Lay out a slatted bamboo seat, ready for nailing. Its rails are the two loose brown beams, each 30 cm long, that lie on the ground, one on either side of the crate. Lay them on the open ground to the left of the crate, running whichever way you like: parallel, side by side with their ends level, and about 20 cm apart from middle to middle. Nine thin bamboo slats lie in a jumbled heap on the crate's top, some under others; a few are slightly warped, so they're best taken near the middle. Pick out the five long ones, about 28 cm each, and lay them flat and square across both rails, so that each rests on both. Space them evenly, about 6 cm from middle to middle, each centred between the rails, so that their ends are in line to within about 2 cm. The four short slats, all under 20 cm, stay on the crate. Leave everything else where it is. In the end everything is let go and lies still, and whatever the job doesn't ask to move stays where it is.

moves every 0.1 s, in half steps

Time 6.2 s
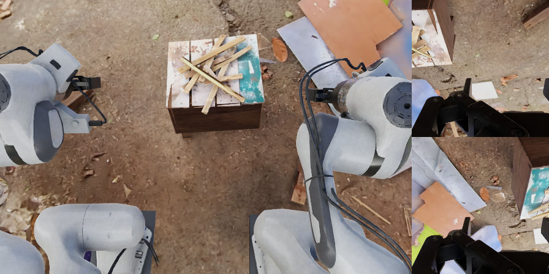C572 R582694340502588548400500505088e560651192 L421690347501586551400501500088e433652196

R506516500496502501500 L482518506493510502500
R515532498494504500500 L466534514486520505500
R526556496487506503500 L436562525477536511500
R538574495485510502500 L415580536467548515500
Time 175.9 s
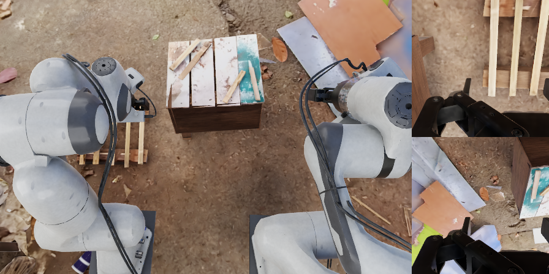C572 R582693340502587549400500505088e574654190 L432787366500600501400500498088e433632295

L502430507496502499500
L502456509
L502474509
L501488511
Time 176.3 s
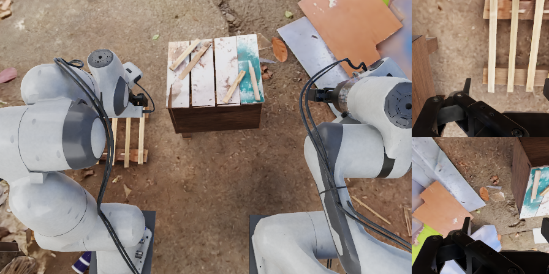C572 R582693340502587549400500505088e574654190 L432780365500600499400500498088e434629289

L501494511
L501496511
L501496511
L501496511
L501496511
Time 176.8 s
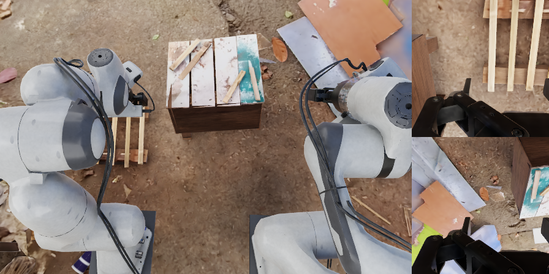C572 R582693340502587549400500505088e574654190 L432780366500600500400500498088e434629288

L502498507
hold
hold
hold
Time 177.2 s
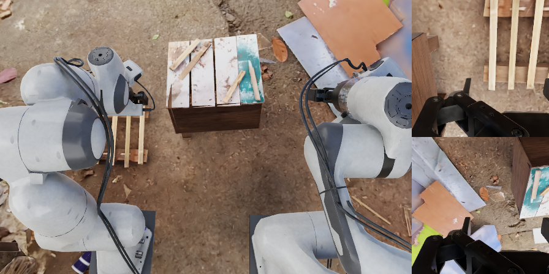C572 R582693340502587549400500505088e574654190 L433779367500600500400500499088e434629288

hold
hold
hold
hold
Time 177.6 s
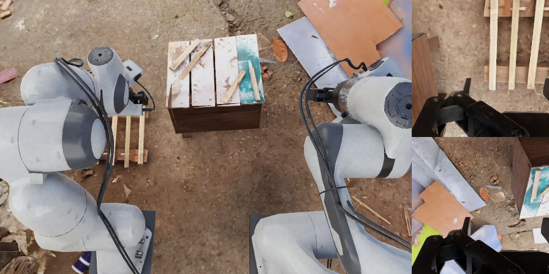C572 R582693340502587549400500505088e574654190 L433779367500600500400500499088e434629288

hold
hold
hold
hold
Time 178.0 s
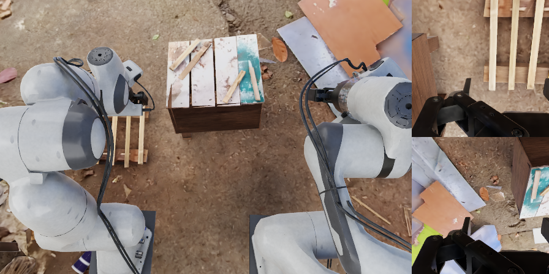C572 R582693340502587549400500505088e574654190 L433780367500600500400500499088e434629289

hold
hold
hold
hold
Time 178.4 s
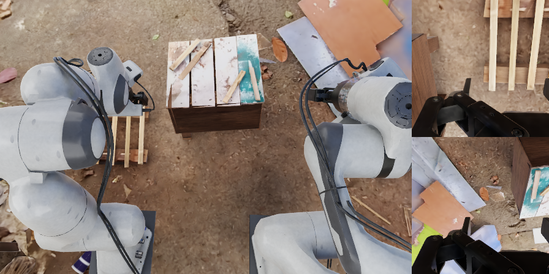C572 R582693340502587549400500505088e574654190 L433780367501600499400501499088e434629289

hold
hold
hold
hold
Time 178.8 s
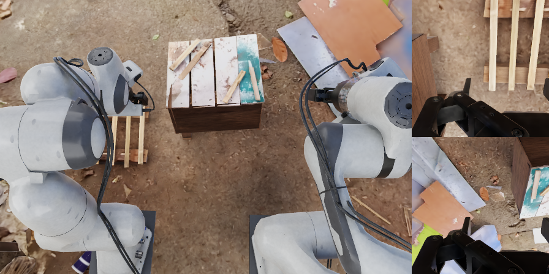C572 R582693340502587549400500505088e574654190 L433780367501600499400501499088e434629289

done
